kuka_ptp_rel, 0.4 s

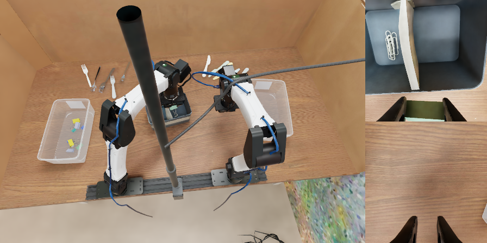R joints 5 79 66 -68 1 5, 268 -232 164, 16 0 -99, 0 -100 0, 19. L joints -42 114 109 -79 -3 -48, 309 -10 170, 9 -1 -100, 11 -99 2, 33. Camera -188 -23 965, 46 -2 -89, -9 -100 -2

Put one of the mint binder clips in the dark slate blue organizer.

L: PTP_REL {A1 0.92, A2 8.06, A3 12.25, A4 -3.12, A5 -0.19, A6 0.53}
L: GRIP(28.7)
